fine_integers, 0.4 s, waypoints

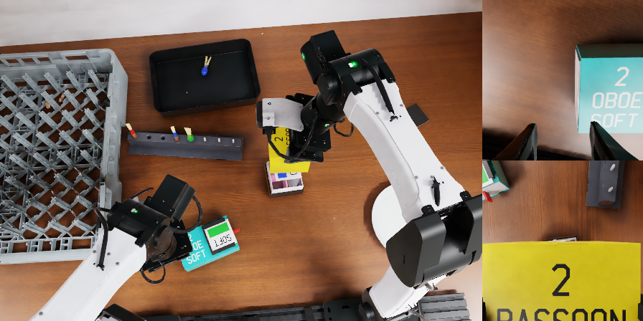R 328 -98 205, 1 38 -93, 100 -7 -2, 78. L 152 157 92, -1 1 -100, 31 -95 -2, 36. Camera 21 11 915, 36 -2 -93, -8 -100 -1
32771,-9792,20462,-20762,-19336,-3861,7793,15220,15734,9202,-30880,-4981,153,3554

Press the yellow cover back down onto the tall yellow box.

31418,-9880,19520,-19216,-20348,-4223,3733,15173,15687,9191,-30880,-4975,147,3462
